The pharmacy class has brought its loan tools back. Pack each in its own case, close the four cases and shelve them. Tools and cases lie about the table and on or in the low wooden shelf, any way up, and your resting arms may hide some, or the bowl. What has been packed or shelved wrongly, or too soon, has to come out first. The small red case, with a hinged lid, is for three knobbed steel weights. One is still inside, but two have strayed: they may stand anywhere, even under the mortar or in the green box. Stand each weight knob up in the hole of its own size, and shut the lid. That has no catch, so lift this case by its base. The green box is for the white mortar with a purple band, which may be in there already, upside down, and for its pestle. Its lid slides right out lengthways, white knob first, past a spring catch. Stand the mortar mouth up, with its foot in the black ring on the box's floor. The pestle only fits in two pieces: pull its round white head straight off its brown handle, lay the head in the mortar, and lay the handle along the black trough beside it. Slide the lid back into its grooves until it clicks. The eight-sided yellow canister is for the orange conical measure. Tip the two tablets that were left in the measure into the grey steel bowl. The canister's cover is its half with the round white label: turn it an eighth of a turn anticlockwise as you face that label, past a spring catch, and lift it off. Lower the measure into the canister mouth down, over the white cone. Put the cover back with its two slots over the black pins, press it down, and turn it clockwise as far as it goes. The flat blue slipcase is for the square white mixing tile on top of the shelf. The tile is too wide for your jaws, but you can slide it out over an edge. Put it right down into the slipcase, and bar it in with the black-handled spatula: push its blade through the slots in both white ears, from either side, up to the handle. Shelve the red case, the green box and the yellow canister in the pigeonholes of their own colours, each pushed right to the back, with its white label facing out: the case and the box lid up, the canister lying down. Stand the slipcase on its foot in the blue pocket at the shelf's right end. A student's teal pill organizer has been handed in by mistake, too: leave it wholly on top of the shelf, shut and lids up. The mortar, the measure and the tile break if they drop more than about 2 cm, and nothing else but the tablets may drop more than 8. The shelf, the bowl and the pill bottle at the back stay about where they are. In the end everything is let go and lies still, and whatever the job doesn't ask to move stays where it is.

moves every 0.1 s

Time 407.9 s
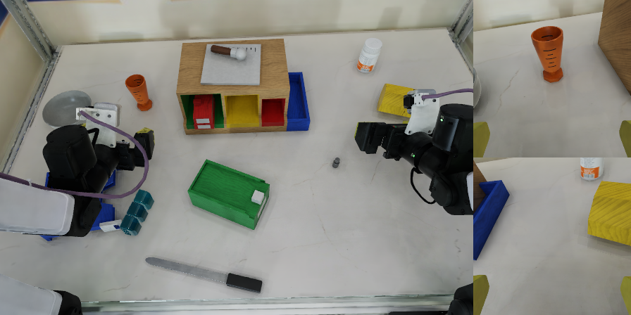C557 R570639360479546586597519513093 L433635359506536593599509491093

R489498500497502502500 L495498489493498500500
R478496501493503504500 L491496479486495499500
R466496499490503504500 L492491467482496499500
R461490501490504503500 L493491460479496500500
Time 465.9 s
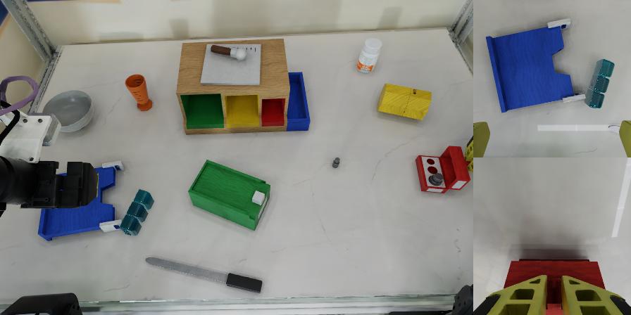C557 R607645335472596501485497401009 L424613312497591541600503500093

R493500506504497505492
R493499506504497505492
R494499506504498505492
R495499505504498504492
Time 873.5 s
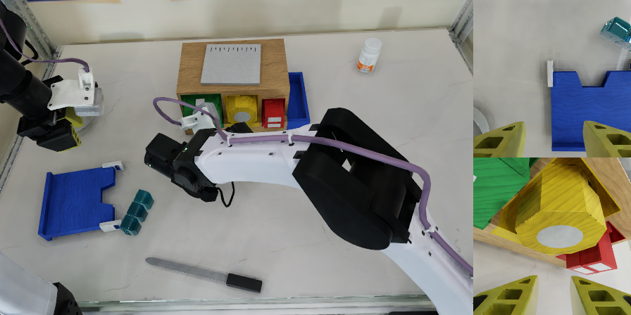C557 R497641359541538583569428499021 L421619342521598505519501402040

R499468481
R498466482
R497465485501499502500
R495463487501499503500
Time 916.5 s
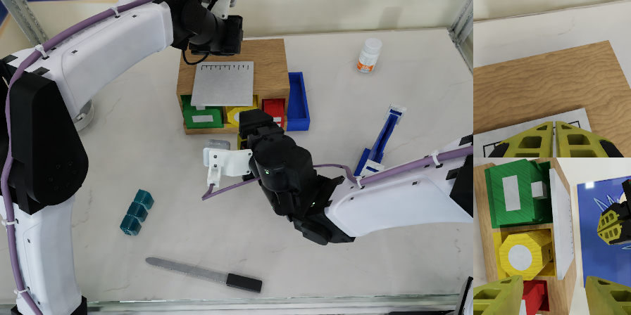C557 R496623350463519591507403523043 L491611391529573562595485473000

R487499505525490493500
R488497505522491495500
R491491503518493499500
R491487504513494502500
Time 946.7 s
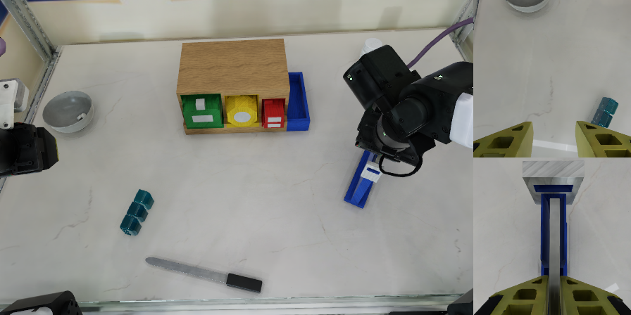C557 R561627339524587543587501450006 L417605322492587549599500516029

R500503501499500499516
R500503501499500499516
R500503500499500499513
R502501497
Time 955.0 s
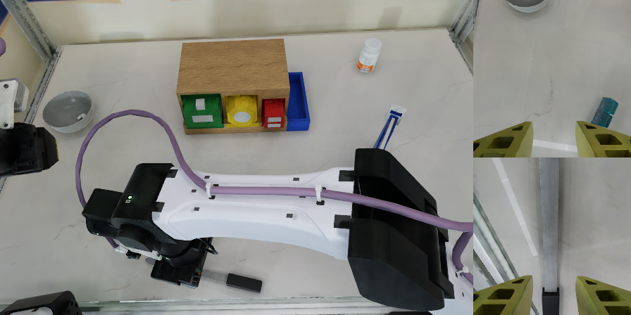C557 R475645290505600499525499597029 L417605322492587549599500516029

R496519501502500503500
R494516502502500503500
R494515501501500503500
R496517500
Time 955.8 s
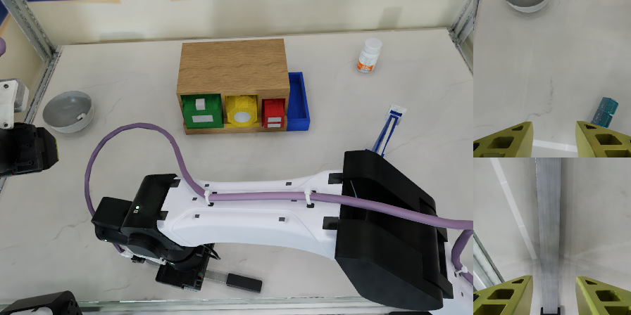C557 R475652290504600499525499597029 L417605322492587549599500516029

R499517499500500500500
R498514500
R499513500
R498510500
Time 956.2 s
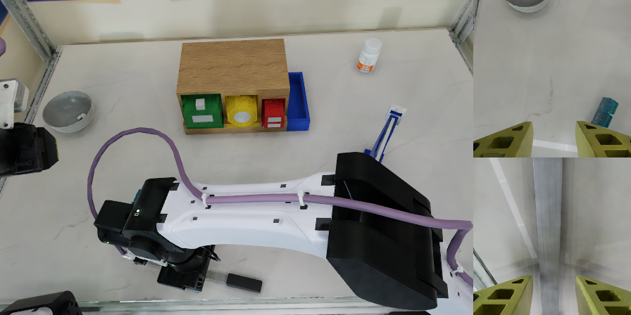C557 R475654290505600499525499597029 L417605322492587549599500516029

R498508500
R498508500
R498508500
R499507499
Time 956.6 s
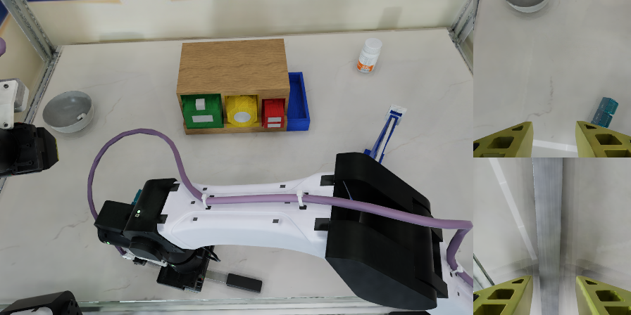C557 R475654290504600499525499597029 L417605322492587549599500516029

R500505499
R500503499
hold
hold
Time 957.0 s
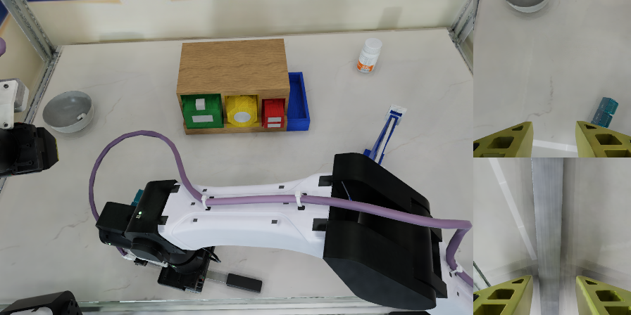C557 R475655290504600499525499597029 L417605322492587549599500516029

R500502499500500500471
R500501499500500500471
R501500500500500500488
R501499500501500500488
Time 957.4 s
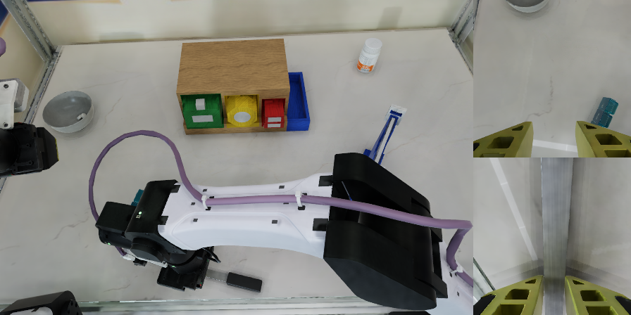C557 R475655290504600499525500597013 L417605322492587549599500516029

R501499500501500500488
R503483508
R504466515501502501490
R506462521
R508459526
R511467523
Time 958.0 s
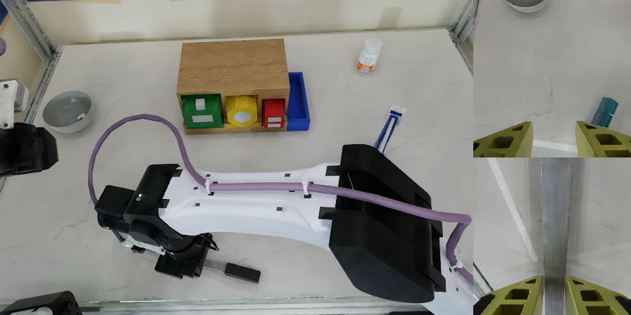C557 R474652294503600499527500596013 L417605322492587549599500516029

R512473516500498499490
R509478509500497499490
R506481505500496500490
R505481505501497500490
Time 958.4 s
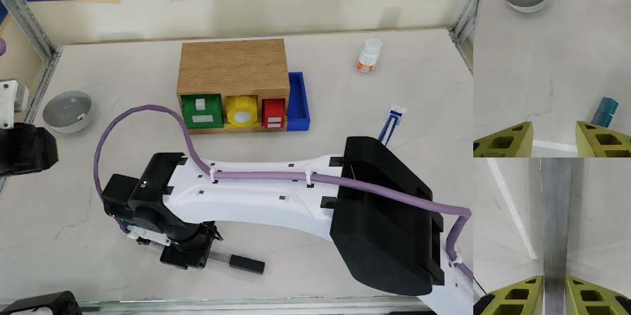C557 R476651297504600498526500597013 L417605322492587549599500516029

R505481505
R505481505
R504481505
R504481505
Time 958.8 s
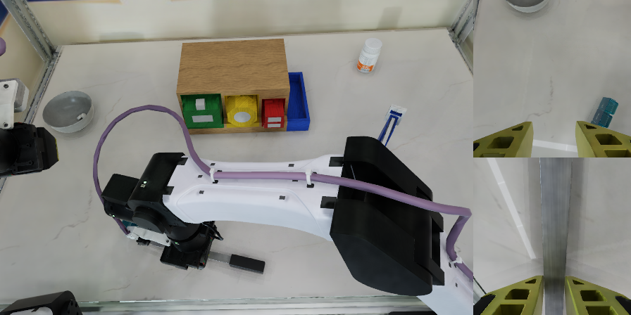C557 R476651297504600498525500597013 L417605322492587549599500516029

R505481505
R504482504
R503484504
R501486502
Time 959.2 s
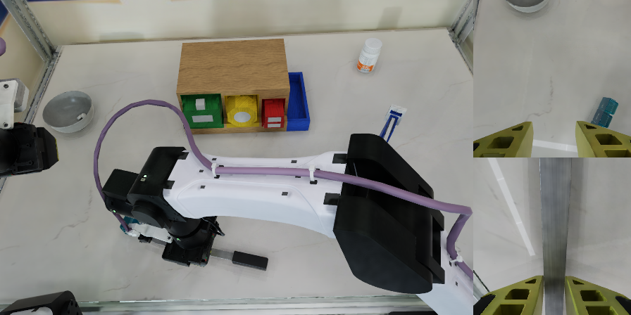C557 R477650297506600498525501597013 L417605322492587549599500516029

R499488502
R499493501
R499498501
hold
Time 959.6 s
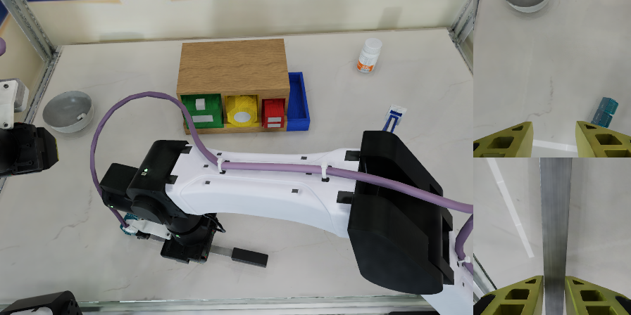C557 R477646298504600499525500597013 L417605322492587549599500516029

R500502500
R500502500
R499502500
R499502500
R499502500
R500502500
R500502500
R500502500
R500502500
R500502500
R500502500
R500502500
R503506501498508500490
R506509503497517501490
R511507509497524501490
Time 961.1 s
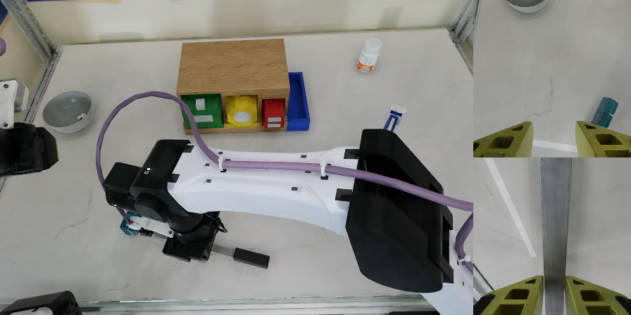C557 R478647298505600499528500596014 L417605322492587549599500516029

R513502514498528501490
R511491516500528503490
R510485516501527504490
R511486514500527503490
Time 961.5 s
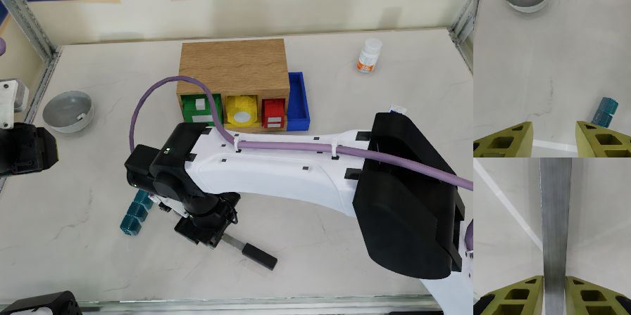C557 R484647305506600498554498584014 L417605322492587549599500516029

R512491514499528502490
R515496513498529501490
R517498511498530501490
R516497510498530501490
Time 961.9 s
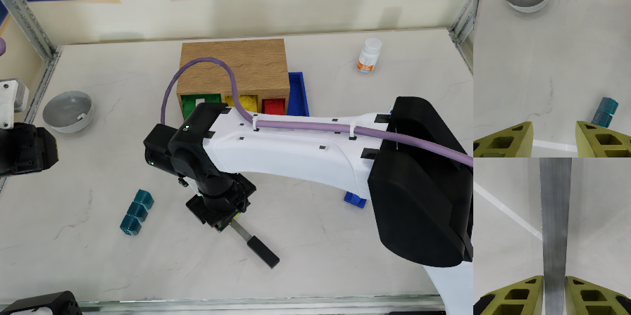C557 R490646311507600497575497566014 L417605322492587549599500516029

R512494511498529503490
R510494512498529504490
R512495512498529503490
R512496511498530503490
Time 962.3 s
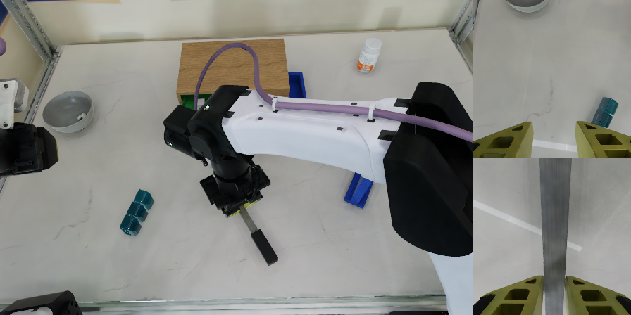C557 R496645317506600495590497543014 L417605322492587549599500516029

R511496511498529503490
R511496511498529504490
R511496512498529504490
R510497511499527504490
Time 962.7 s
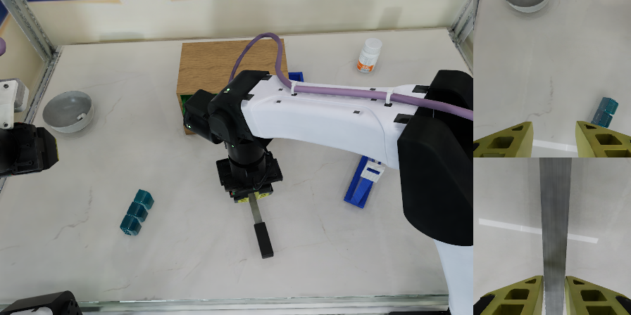C557 R501644322504600494598497517014 L417605322492587549599500516029

R507499510499523504490
R502499505499516504490
R498503501499511504490
R496505499499507504490
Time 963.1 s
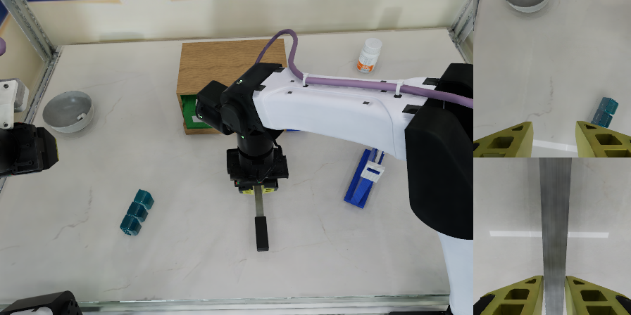C557 R504645325503600494600497502014 L417605322492587549599500516029

R497508498499505504490
R496505498499504504490
R496506498499503503490
R496506498499502503490
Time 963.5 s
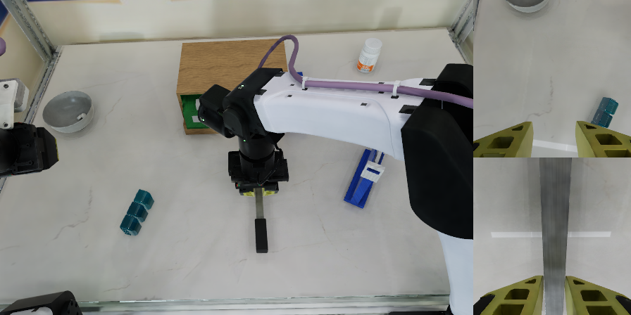C557 R504647325502600494600498501014 L417605322492587549599500516029

R496508498499502503490
R497507497499502502490
R497505497499502502490
R496504497499502502490
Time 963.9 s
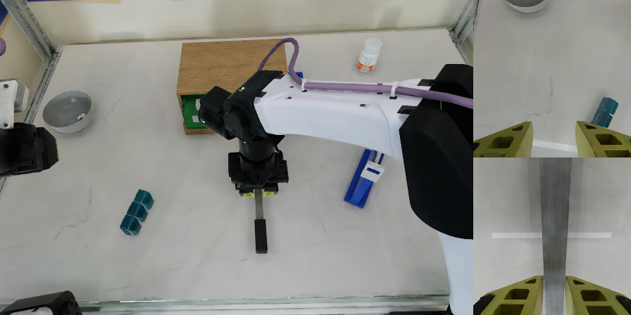C557 R504648325502600494600498501014 L417605322492587549599500516029

R497504497499502502490
R497504497498502502490
R498504497498502502490
R497502497
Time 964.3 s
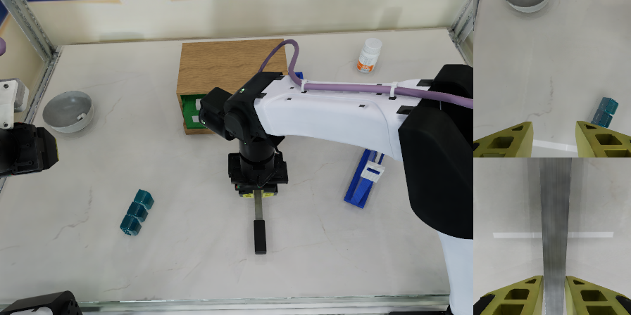C557 R504649324501600494600499500014 L417605322492587549599500516029

R498502498
R498501499
hold
hold
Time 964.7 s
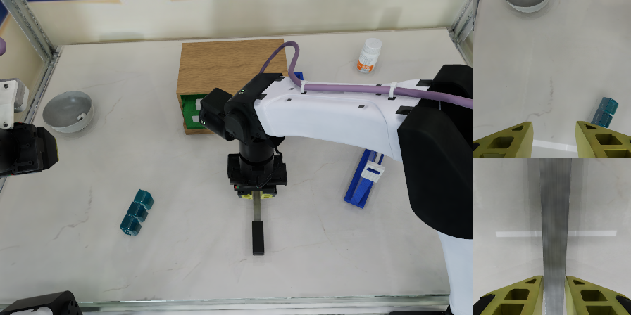C557 R503649324500600493600500499014 L417605322492587549599500516029

hold
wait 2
R501506500
R500512501
R500515501
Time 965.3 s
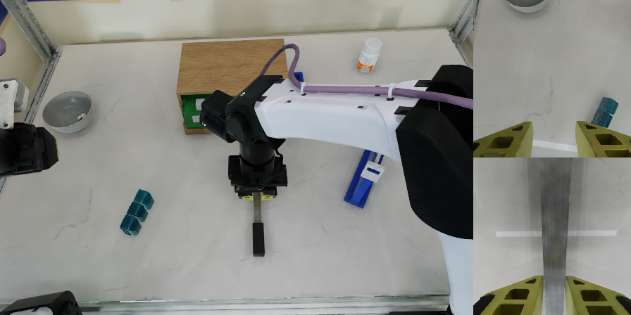C557 R503650324500600492600500499014 L417605322492587549599500516029

R499516501
R500516501
R500516501
R500513501
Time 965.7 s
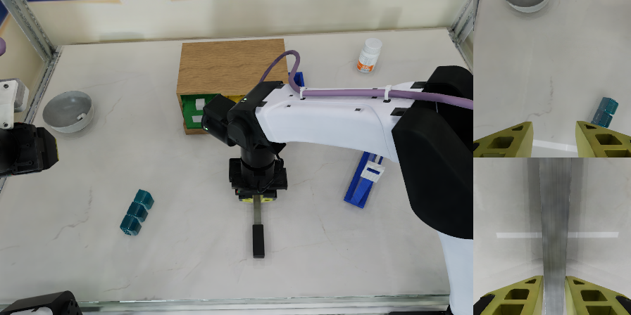C557 R503652324499600493600501499014 L417605322492587549599500516029

R500511501
R501511500
R502511499
R502510499499500498520
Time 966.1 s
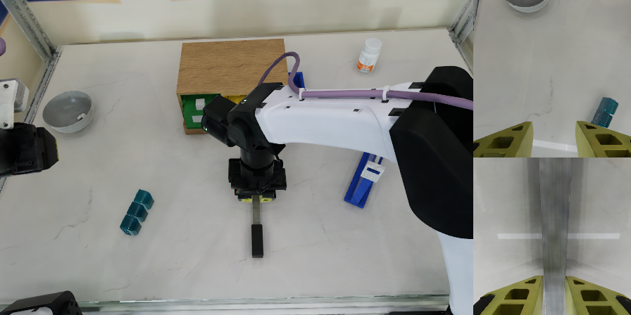C557 R503654324498600493600502499015 L417605322492587549599500516029

R502508499499500498520
R501504500499500499517
hold
hold
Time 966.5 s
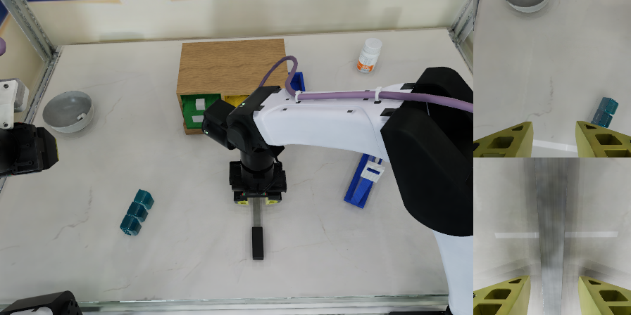C557 R503655324500600492600500499033 L417605322492587549599500516029

hold
R500484500
R499469501501499500500
R499468501
R502459500
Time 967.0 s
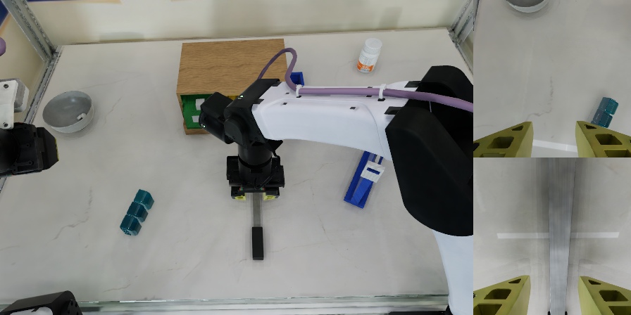C557 R502652325499600493600501498033 L417605322492587549599500516029

R508454496500500499500
R514444497500503499500 L508504496498496500500
R518436499501507500500 L516507492497491499500
R517443499502507500500 L516508491496491499500
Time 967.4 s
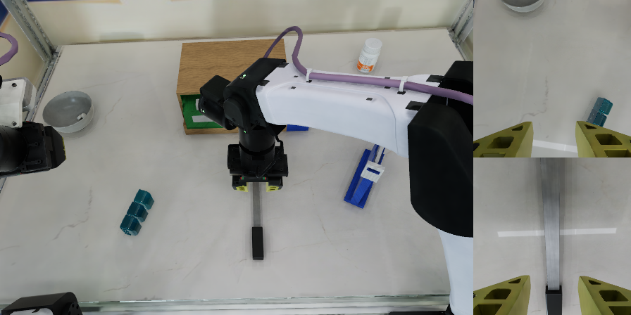C557 R503644325500600492600500497033 L420605322492587549599500517029

R523445500503507501512 L519513485494490499500
R527448500503506500512 L523518481493489500500
R531447502503507500506 L530522478492491500500
R535447505504507501500 L530522477493490502535
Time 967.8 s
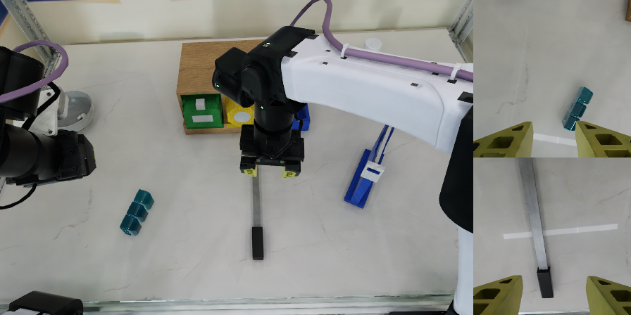C557 R510632328498600493599501488044 L432609319493589545598499519038

R538449507504507501500 L527521477494489504535
R542453506504506501500 L527521478495489506518
R532462503504503500500 L513518484496489506500
R533466502504502500500 L511518485498489507500
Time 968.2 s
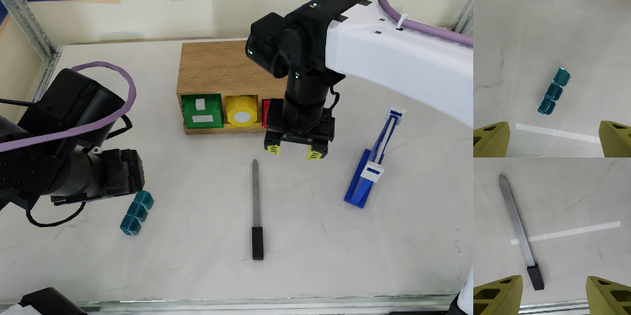C557 R520623331496600495598503479044 L444613314491590542598500521063

R535468502505501500500 L514517484500490509500
R542467505505502500500 L524520482500493510500
R537470503505502499500 L514516486500493509500
R538475501504501498500 L510515487503492509500
